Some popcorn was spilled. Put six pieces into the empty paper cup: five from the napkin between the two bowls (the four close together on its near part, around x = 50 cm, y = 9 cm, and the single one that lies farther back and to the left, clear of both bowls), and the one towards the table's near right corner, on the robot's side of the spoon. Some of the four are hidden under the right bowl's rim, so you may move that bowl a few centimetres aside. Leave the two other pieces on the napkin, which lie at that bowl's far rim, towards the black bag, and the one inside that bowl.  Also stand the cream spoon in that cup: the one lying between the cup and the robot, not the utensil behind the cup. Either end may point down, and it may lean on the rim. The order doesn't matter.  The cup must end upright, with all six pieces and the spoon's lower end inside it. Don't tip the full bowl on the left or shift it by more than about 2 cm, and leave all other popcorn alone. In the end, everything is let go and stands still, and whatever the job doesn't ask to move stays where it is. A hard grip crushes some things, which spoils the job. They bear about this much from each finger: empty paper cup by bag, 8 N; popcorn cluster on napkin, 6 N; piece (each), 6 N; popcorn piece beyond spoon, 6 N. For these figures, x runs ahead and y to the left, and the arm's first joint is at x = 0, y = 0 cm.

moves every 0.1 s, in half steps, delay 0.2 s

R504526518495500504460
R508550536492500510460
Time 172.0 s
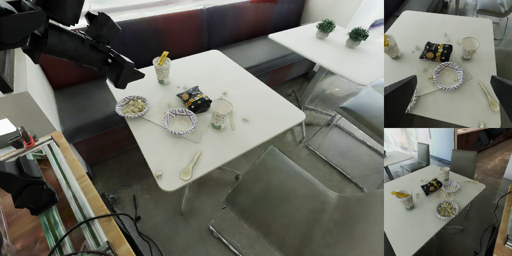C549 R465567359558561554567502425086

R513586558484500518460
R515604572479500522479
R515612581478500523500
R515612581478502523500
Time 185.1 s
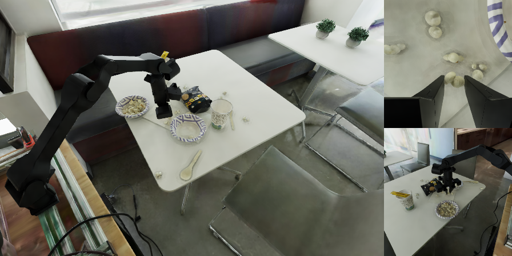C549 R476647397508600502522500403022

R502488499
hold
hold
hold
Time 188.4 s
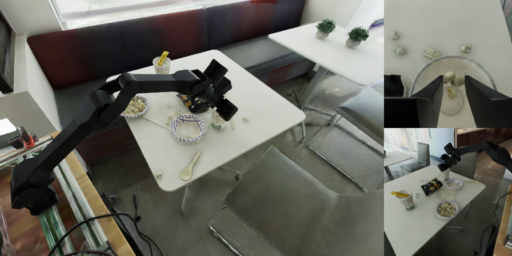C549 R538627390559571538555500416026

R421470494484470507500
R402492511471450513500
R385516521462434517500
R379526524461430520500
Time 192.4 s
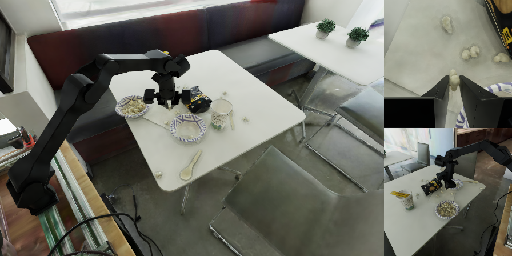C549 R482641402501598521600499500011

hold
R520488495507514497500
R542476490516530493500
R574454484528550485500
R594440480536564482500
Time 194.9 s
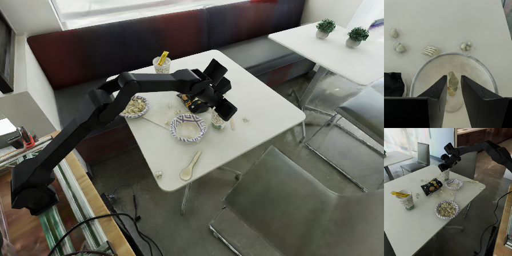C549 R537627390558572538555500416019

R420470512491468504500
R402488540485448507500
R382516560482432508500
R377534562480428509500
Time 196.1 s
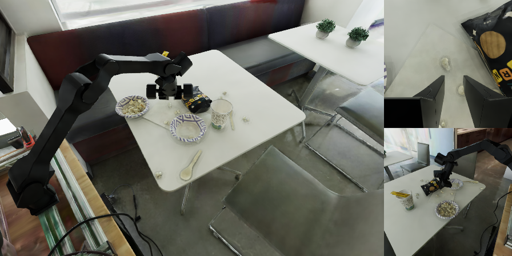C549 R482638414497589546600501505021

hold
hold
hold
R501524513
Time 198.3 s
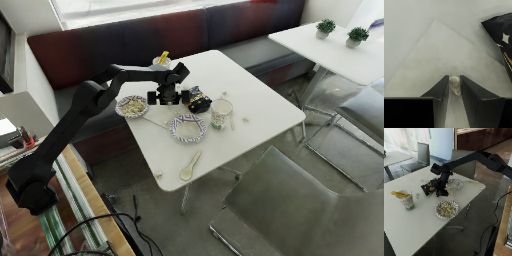C549 R479652421495589545600501510012

R500448500502512499500
R498434501504512498500
R500440500504512498500
R498468501502506499500
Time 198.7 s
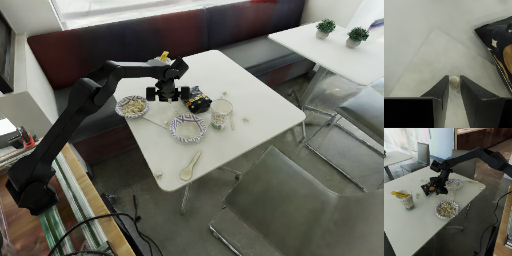C549 R479645422498589546600500505012

R500488500
hold
hold
hold
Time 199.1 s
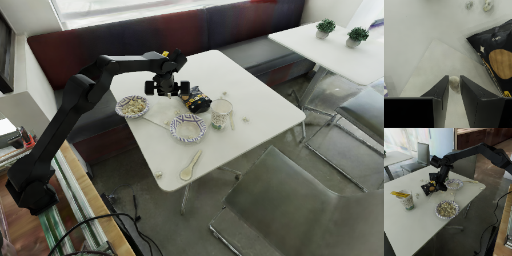C549 R480639422500588547600500501012

R521488488504514498500
R543478474507528497500
R578458454513550494500
R602448439516564493500
R612442432518570492500
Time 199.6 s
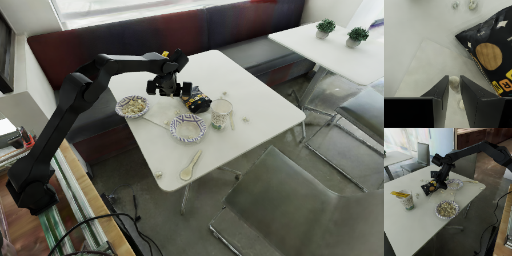C549 R485636418507587549599498488012

R612440432520570491500
R613448429518568492500
R617452428518566492500
R613472429515554493500
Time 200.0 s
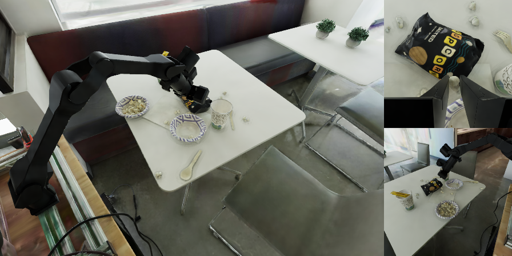C549 R508625403537579549582497443012

R611490430510542493500
R587516459505524496500
R565528488504514498500
R543534513
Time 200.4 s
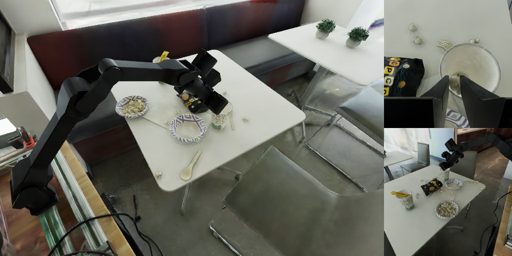C549 R530621389556573539558499418012

R534534517
R518520511
R506506504
hold
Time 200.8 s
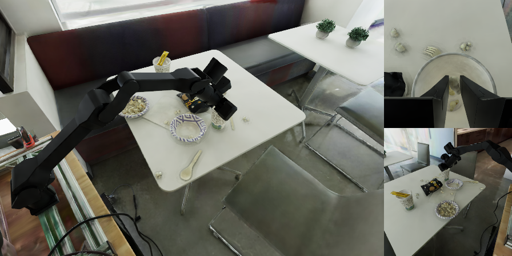C549 R538628390558573537554500416012

hold
R500496500
hold
hold
hold
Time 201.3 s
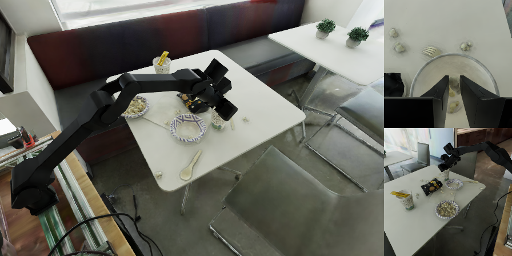C549 R538628390558573537554500416012

hold
R493492494500500500515
R484482490500500500516
R466468483499502503507
R450458477499506507500
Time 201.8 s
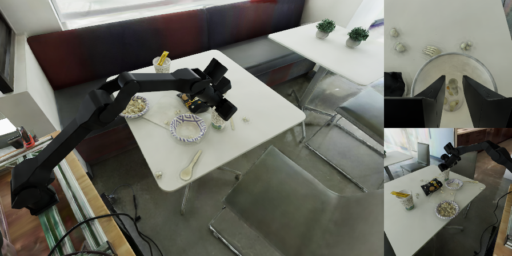C549 R537627390558573537555500416025

R418472489496522521500
R396490499494538536500
R378518507490546546500
R373534505489550549500
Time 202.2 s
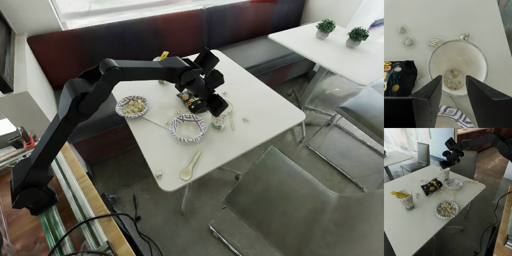C549 R525620387554578531546503411027

R375548506490550546500
R379560504489550544500
R384564506491546544500
R388562505490544542500
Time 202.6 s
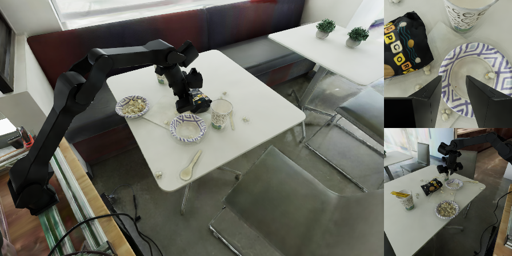C549 R500627388533594510512506401027

R417548505492534532500
R440534503495524522500
R472516502499512512500
R491506500
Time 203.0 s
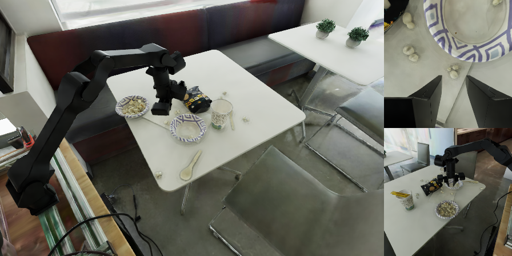C549 R480638389509600498484499401027

hold
hold
hold
hold
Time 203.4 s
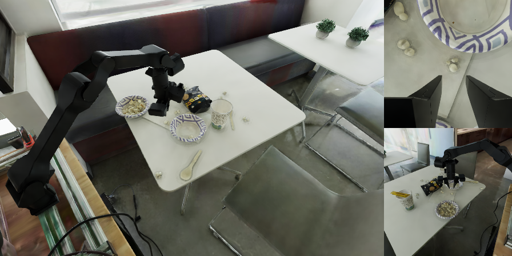C549 R478639389506600497480499402027

R502528499
R504556498499498498500
R507564497
R507558497
R504540500
R504530498
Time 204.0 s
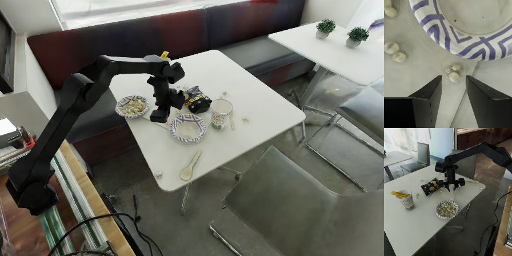C549 R479649388506600497481498402027

R502516499
R502506499
hold
hold
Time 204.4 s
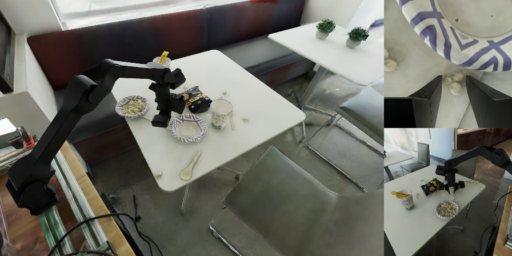C549 R479654388506600497481498402027

hold
R500500500502500499491
R500500500502500499491
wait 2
R500472500501496497500
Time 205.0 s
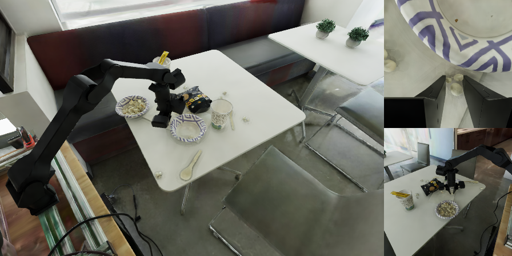C549 R479654388507600498481499402019

R500446500501492493500
R500434500502490490500
R500440500502492490500
R500468500
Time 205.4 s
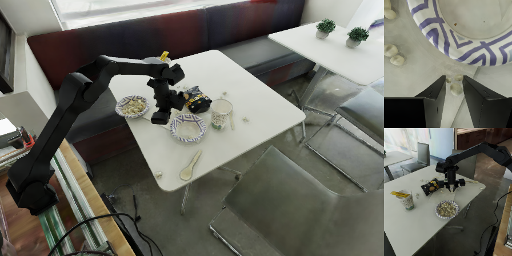C549 R479647388510600499484500401019

R498490501
hold
hold
hold
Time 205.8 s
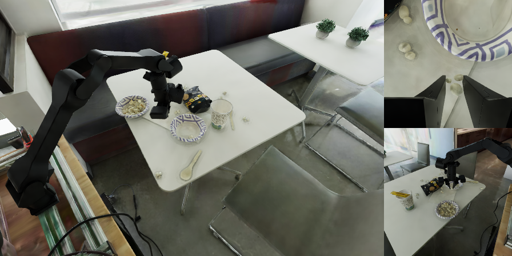C549 R480641388513599500487501401019

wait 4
R528482498501488488500
R557466496505474476500
R598442498509456456500
R624428497512446444500
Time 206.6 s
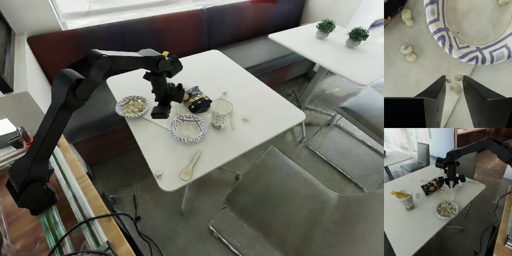C549 R483640388517598501492503400019

R636424496510442439500
R640426494510442440500
R644450492508450450500
R647468495508458459500
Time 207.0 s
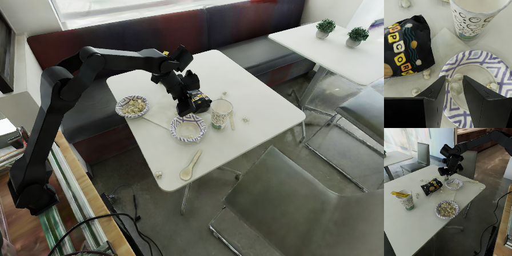C549 R507626388548585521530506405019

R620500503506476473500
R591522512502486486500
R556536523502494495500
R541536523
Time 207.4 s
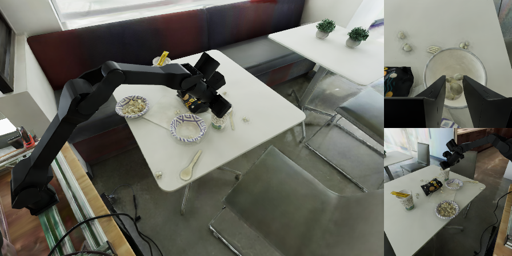C549 R534622388560570538553500415019

R522520514
R507506506
hold
hold
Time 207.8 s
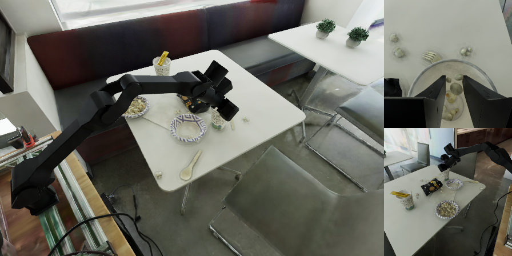C549 R540628391560569540555500417019

hold
R489490494500500500510
R481478487500500500510
R456466465498502505505
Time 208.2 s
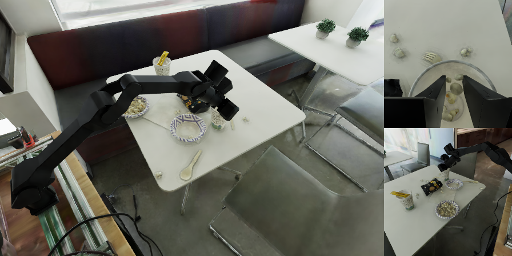C549 R540628391560569540555500417021

R438460449495504509500
R414476422489506520500
R403498401485510529500
R398522390483510534500
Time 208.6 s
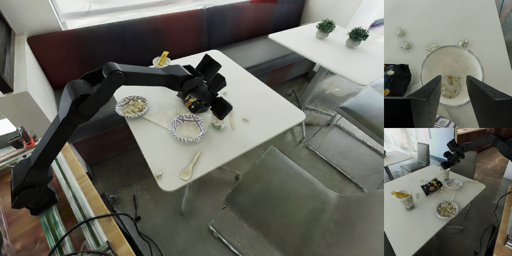C549 R530621384558573537554500416029

R398532395483510534500
R398542395483510534500
R398546395482510532500
R398546397484512532500
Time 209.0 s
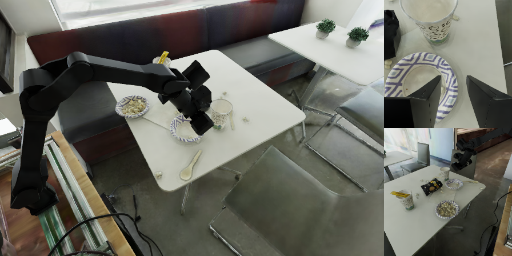C549 R511624363542588524548501412029

R398544397484512533500
R398544397484510533500
R401544398484510532500
R423534421487508525500
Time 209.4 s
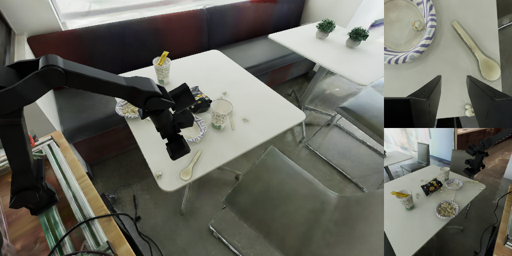C549 R490633342522597511540501408029

R441524443490506518500
R472510473495502509500
R491504489
hold
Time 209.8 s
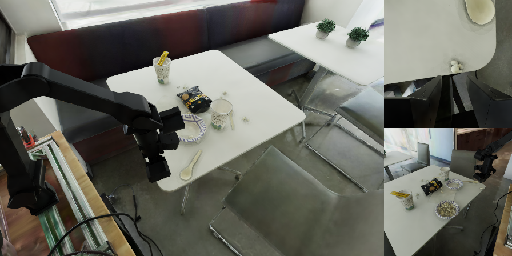C549 R476639328507600502535500406029

hold
hold
R502526495
R504550489500504500500
R503562492
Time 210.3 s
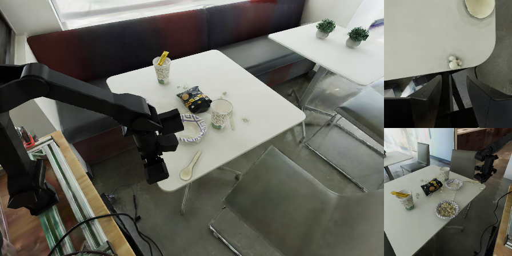C549 R476640327506600502535500406029

R503560497
R503544501
R500530500
R500514500
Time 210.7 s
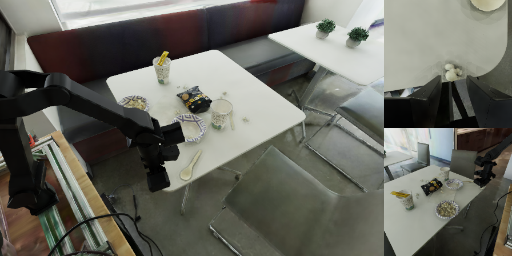C549 R476651326506600502534500406029

R500506500
hold
hold
hold
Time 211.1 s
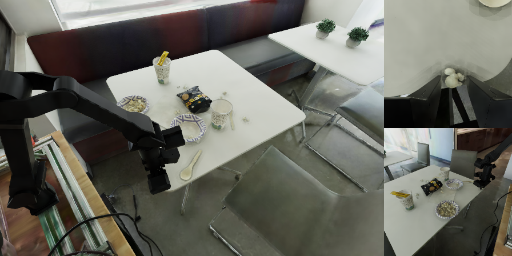C549 R477654326506600502534500406029

R500500500500500500491
R499500498501500502491
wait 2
R500474500501498497500
R501446502503498492500
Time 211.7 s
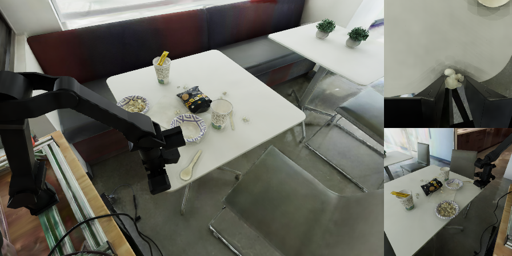C549 R477654325505600502534500406021

R503434501505498491500
R500440500504498494500
R500466500
R500490500
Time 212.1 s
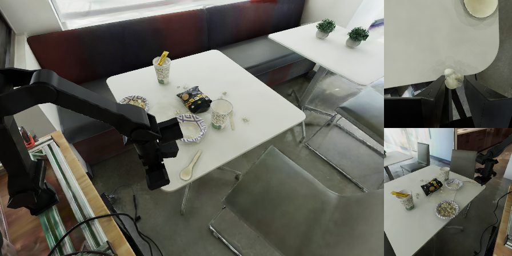C549 R477644326510599504535500406021

hold
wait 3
R521488521503498492500
R542478545507494486500
R572462577513492476500
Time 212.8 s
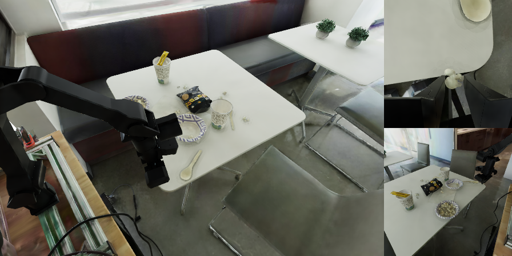C549 R477641326511599504536500407021

R589456596515490471500
R598450605516490468500
R599450602516490468500
R599450602516490468500
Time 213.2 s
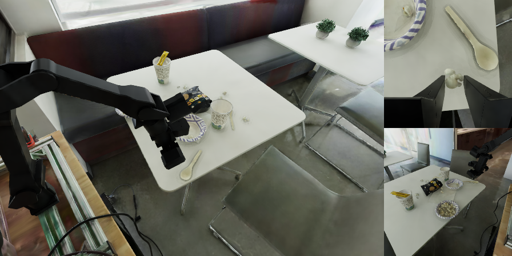C549 R492634342527595514541502409021

R597450603516490468500
R597454603515490469500
R599456607515490469500
R599470607514490472500
